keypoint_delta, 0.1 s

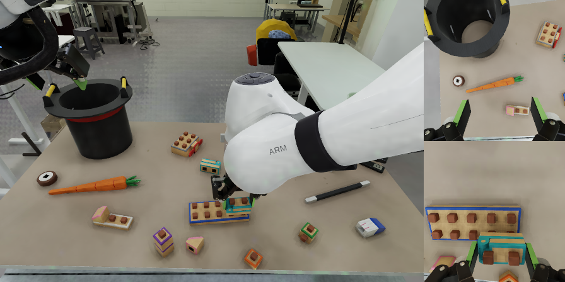R 74 503 374, 0 100 -1, 100 0 10, 63. L -305 218 452, 1 88 47, 100 0 -2, 82. Camera 562, 1 62 78, 100 -1 0

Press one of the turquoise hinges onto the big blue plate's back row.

R500502500540499506460499498 L500500500
